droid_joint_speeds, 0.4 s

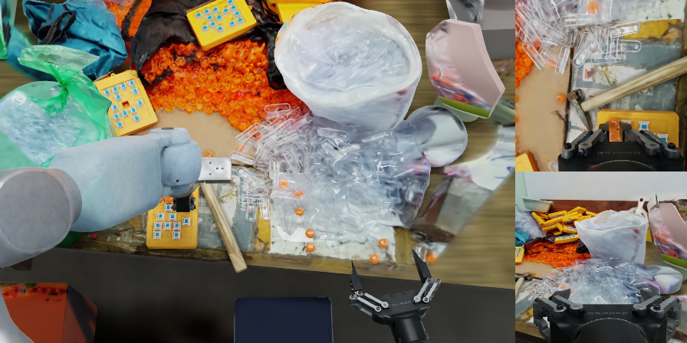R joints -96 77 33 128 9 -15 -4, 420 -205 143, 95 17 -28, 18 -98 2, 104. L joints -52 -79 124 -80 -74 24 23, 566 134 41, 18 0 -98, -98 0 -18, 16. Camera 127 6 1205, 39 0 -92, -1 -100 0

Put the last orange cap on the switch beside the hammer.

[0.00, 0.00, 0.00, 0.00, 0.00, 0.00, 0.00, 0.00, 0.04, 0.06, -0.08, 0.01, 0.10, 0.05, 0.02, 0.89]
